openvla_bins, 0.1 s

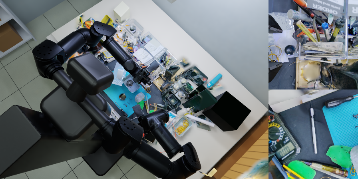R 60 248 1144, 0 28 96, 91 -40 12, 68. L 88 -69 1241, 24 8 97, 64 73 -23, 58. Camera 1234, 0 -29 -96

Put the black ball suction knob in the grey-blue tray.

129 130 128 128 129 129 162 130 128 128 129 129 127 136
